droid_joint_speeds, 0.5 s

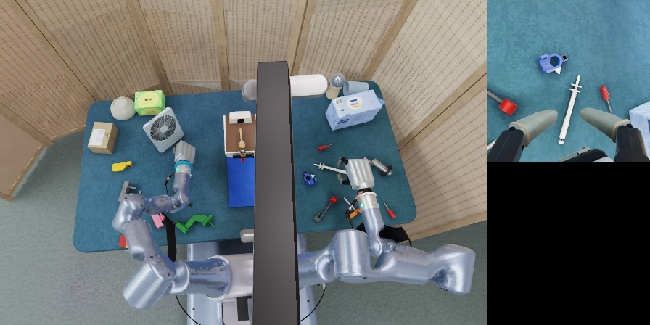R joints -11 -67 29 -114 93 -58 162, 329 -349 190, 36 33 -87, 93 -6 36, 22, tips 3 76 131, 5 122 137, -7 87 84, -25 86 81, -44 91 80. L joints -52 -101 -14 -65 29 52 78, 498 253 5, 11 37 -92, 95 -30 -1, 9, tips -1 76 133, 1 111 140, 11 83 87, 29 84 82, 48 90 80. Camera -38 22 1253, 37 -2 -93, -8 -100 -1

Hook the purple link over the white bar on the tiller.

[0.03, -0.05, -0.04, -0.09, -0.02, 0.04, -0.16, 0.73, 0.000, 0.000, 0.000, 0.000, 0.000, 0.000, 0.000, 0.000, 0.000, 0.000, 0.000, 0.000, 0.000, 0.000, 0.000, -0.01, 0.12, -0.03, -0.25, -0.10, 0.06, 0.08, 1.00, 0.000, 0.000, 0.000, 0.000, 0.000, 0.000, 0.000, 0.000, 0.000, 0.000, 0.000, 0.000, 0.000, 0.000, 0.000]
